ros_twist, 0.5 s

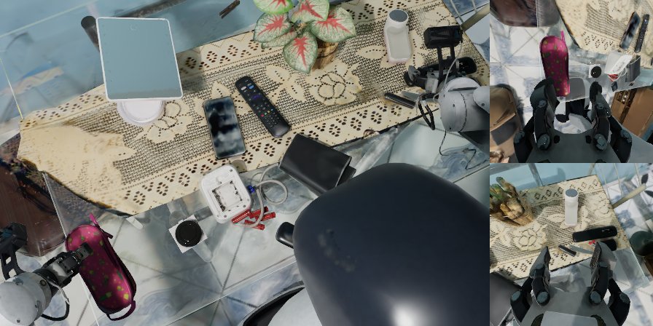R 427 -520 175, 68 -34 -65, -42 -91 4, 79. L 413 357 188, 37 -38 -85, 7 -90 43, 60. Camera 116 134 1200, 29 -16 -94, -49 -87 0

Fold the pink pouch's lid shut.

finished: true
